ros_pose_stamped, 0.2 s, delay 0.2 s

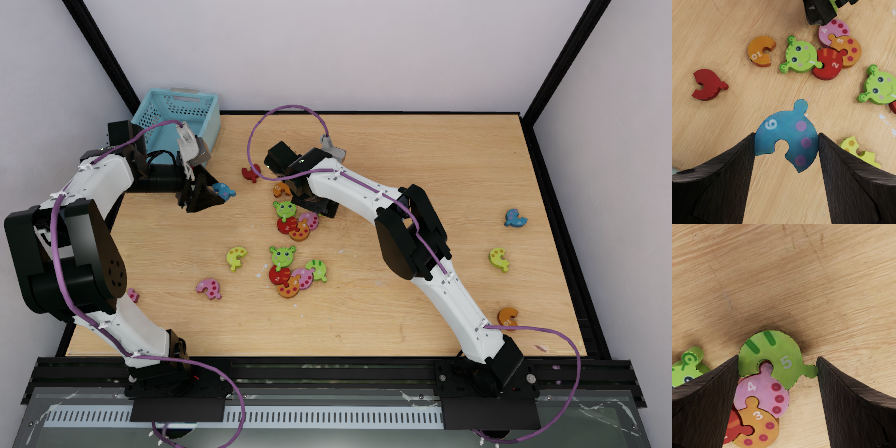R 409 33 30, 50 -22 -84, -41 -91 0, 61. L 373 258 148, 35 -79 -49, -92 -40 -1, 50. Camera -119 -3 849, 50 0 -86, 0 -100 0
right_pose: {position: {x: 0.4094, y: 0.0334, z: 0.0298}, orientation: {x: 0.938, y: -0.200, z: 0.277, w: 0.057}}
right_gripper: {position: 0.0613}
left_pose: {position: {x: 0.3731, y: 0.2578, z: 0.1482}, orientation: {x: 0.721, y: -0.476, z: 0.424, w: 0.272}}
left_gripper: {position: 0.0496}

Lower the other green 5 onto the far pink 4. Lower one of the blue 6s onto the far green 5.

right_pose: {position: {x: 0.4053, y: 0.0326, z: 0.0268}, orientation: {x: 0.941, y: -0.183, z: 0.277, w: 0.065}}
right_gripper: {position: 0.0591}
left_pose: {position: {x: 0.3731, y: 0.2578, z: 0.1482}, orientation: {x: 0.722, y: -0.476, z: 0.423, w: 0.271}}
left_gripper: {position: 0.0374}
